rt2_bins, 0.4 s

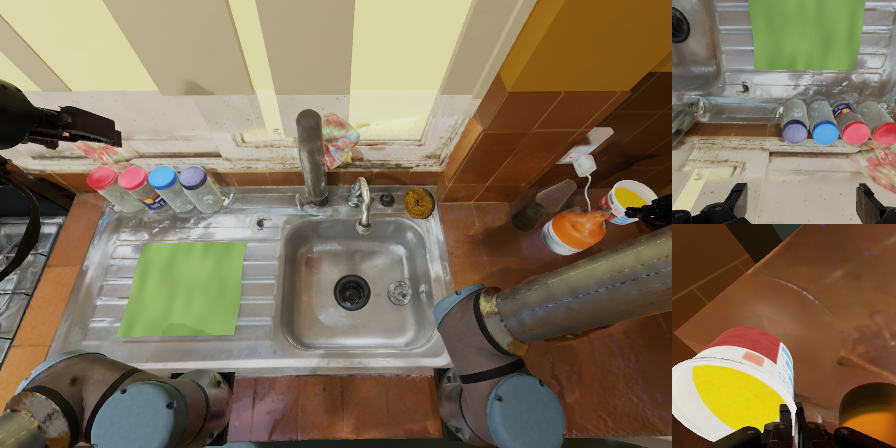R 420 -778 105, 48 33 -81, -75 63 -19, 5. L 379 359 434, 48 0 -87, 0 100 0, 87. Camera 69 -1 770, 44 -1 -90, -2 -100 0

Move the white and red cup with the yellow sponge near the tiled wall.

0 128 129 137 128 128 127 255 128 128 128 128 128 128 1
